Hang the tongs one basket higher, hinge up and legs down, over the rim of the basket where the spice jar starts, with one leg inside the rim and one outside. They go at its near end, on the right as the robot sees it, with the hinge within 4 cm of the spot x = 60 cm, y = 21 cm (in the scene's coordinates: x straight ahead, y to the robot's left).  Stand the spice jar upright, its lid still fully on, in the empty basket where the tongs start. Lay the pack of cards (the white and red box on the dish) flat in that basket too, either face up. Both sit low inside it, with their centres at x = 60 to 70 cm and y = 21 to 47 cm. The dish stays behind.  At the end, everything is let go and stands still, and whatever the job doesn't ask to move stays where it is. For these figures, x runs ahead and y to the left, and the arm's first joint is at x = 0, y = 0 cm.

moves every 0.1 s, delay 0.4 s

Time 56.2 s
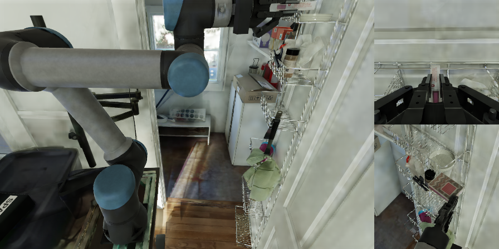C533 R562501383599496513504600499012

R495497501
hold
hold
hold
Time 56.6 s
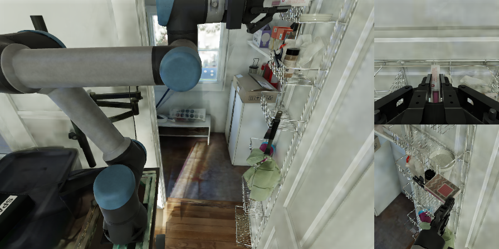C533 R558498384599497513503600499012

hold
R501500502499500500490
R505504508495500499490
R510511517491499498490
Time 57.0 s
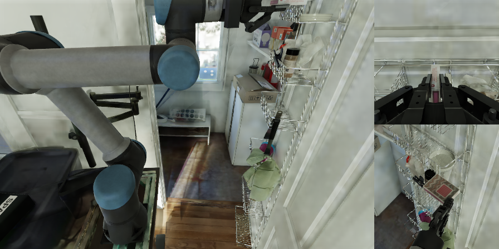C533 R558498384599497513503600499012

R516518528486498497490
R519526540482497496490
R519534551478496495490
R515541561476496493490
R509548570474496493490
R500554578473496492490
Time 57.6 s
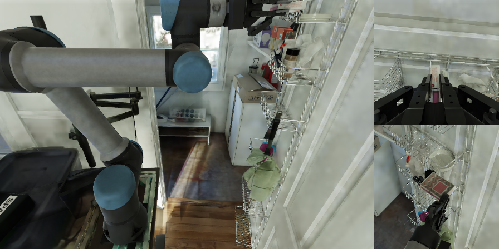C533 R563503392599496516507598484012

R490560582472496492490
R479564583473496491490
R469567580473496491490
R460567574475497491490
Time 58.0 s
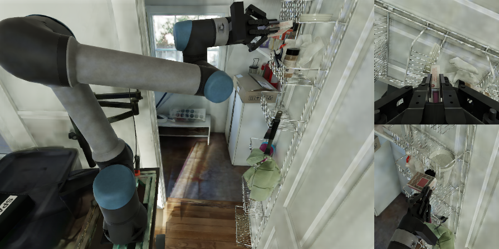C533 R567518416597493523517587455012

R455566566476497491490
R452562557478498492490
R453556546481498493490
R457547536484498494490
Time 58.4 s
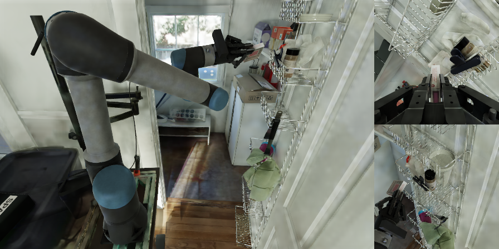C533 R557540445595490530529565430012

R467536525489498496490
R479523514492499498490
R490512506497500499490
R497506501
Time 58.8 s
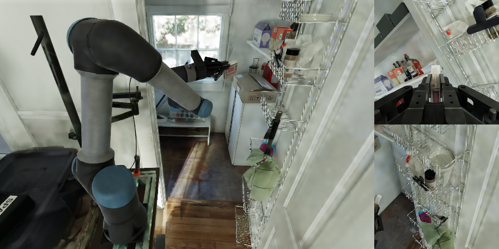C533 R541560464593489535536543417012

R500504500
R500503500
R500503500
R500503500
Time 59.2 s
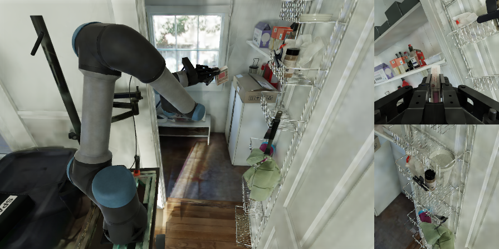C533 R535565467592489536538537415012

R500502500
hold
hold
hold
R501501501499500500490
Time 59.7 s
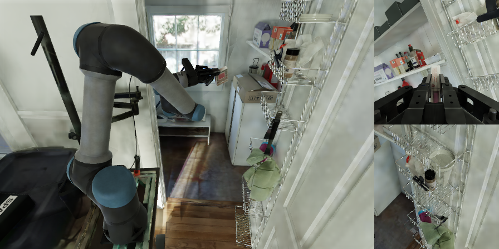C533 R535566467592489536538537415012

R505501503497501500490
R511502506493503498490
R518503510490505497490
R524504513486506496490
R528505515483508496490
R533506516480509495490
R536508518478510494490
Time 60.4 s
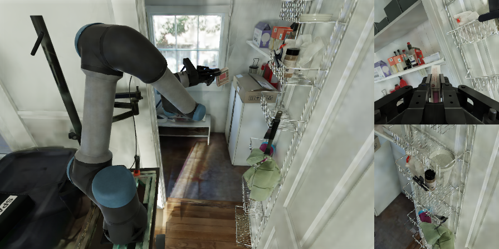C533 R538567469593490535536530412012

R539510519475510494490
R540512519473511495490
R542514518471512496490
R543515518470513496490
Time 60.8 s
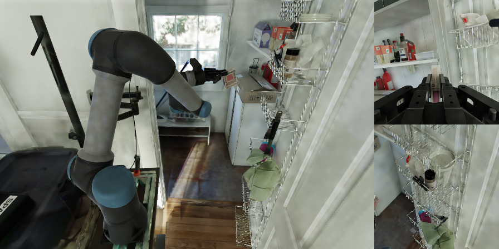C533 R549569475596492527527506404012

R543517517468513497490
R542519515468512498490
R541521513467512499490
R540522512467512500490
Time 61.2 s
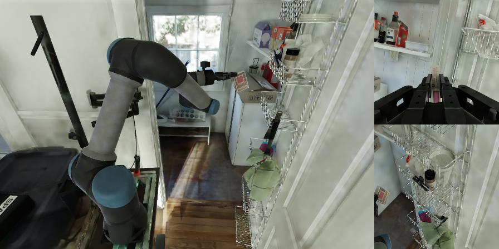C533 R564575482599495515513470405012

R537522510467512501490
R535522507468511502490
R532523505469511502490
R530523504471510503490
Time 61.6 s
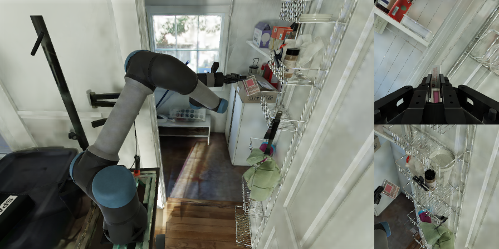C533 R579582487600497502499434425012

R526522502473510504490
R523520501475509505490
R520519499477508504490
R517517499479507504490
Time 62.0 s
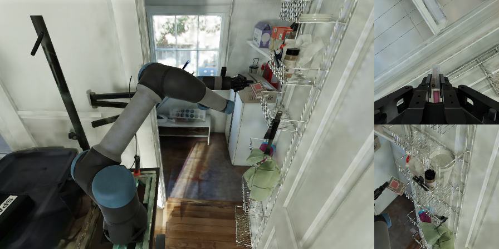C533 R590591489599498489494410456012

R514515498482506504490
R511512498486505504490
R508508498490504503490
R505505498494502501490
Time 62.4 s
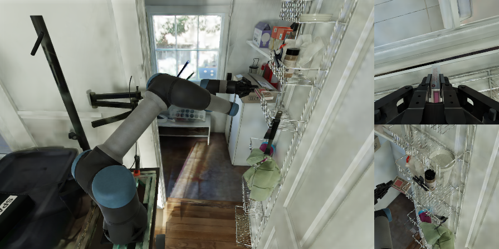C533 R598598489598499480496401485012

R502501499
hold
hold
hold
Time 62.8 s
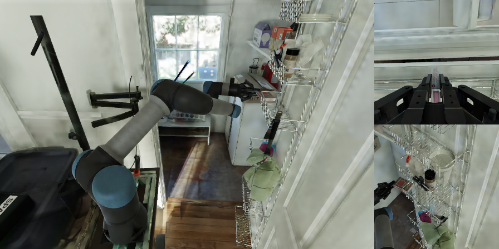C533 R601602489597500475500400500012

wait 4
R503501494500501500490
R504501489
R505501485500502500490
R504499485
R502497484501502500490
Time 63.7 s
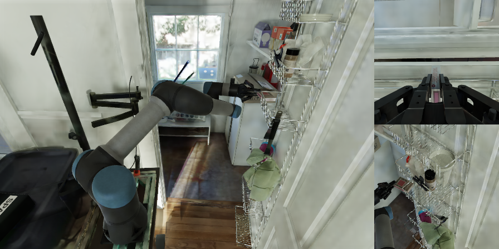C533 R601602488597500474500400501012

R500496484
R498496484501502500490
R498496485500502500490
R498495489
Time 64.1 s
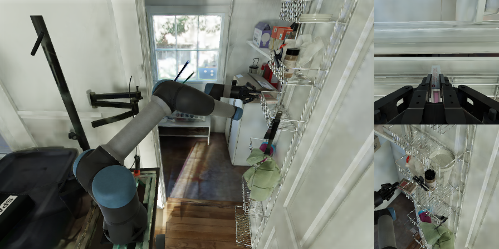C533 R603604483596500472500400501012

R498494490500502499490
R498495490
R498496489
R499497490501501500490
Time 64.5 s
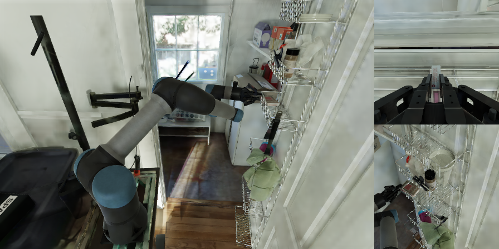C533 R602604478595501470501400501012

R499495490
R499495491
R498495492500501500490
R499495495
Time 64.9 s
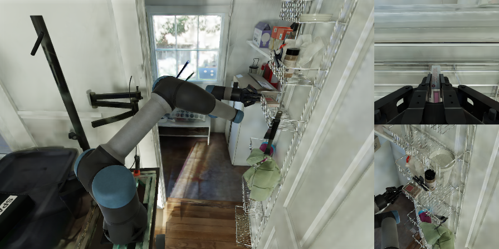C533 R602604475595500469500400501012

R499495495
R499496495
R498496494501501499490
R498495494
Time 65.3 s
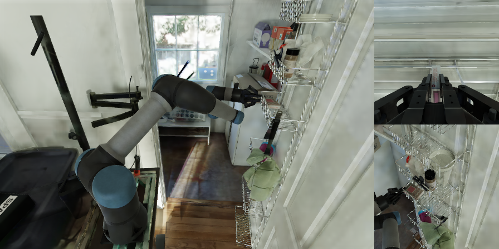C533 R601604472594501467501400501012

R499495495
R499497496
R499496496
R499496497
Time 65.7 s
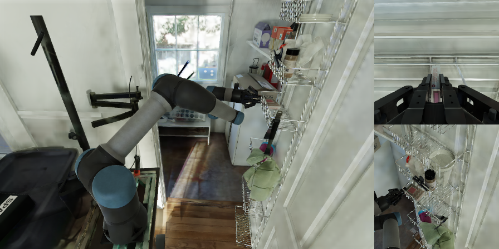C533 R601604471594500466500400500012

R500496497
R499497498
R499497497
R499497498
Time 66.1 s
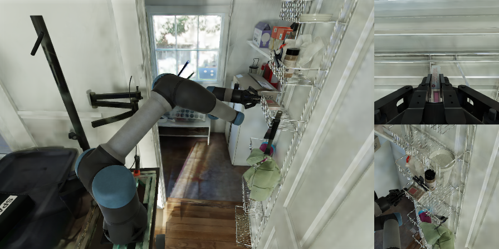C533 R601604469594500466500400500012

R499497497
R499498497
R499498497
R500499498
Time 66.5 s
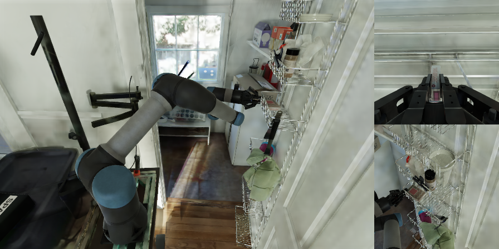C533 R601605469594500466500400500012

R500499497
R499499497
R499499497500501500515
R500499498500501500515
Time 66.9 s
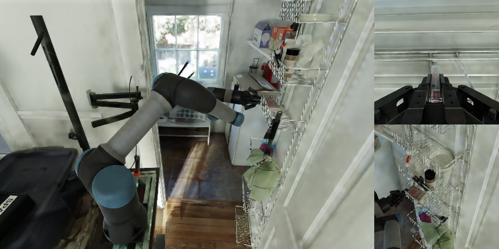C533 R601605468594500466500400500012

R500499499500500500515
R500499500500500500507
hold
R500498500
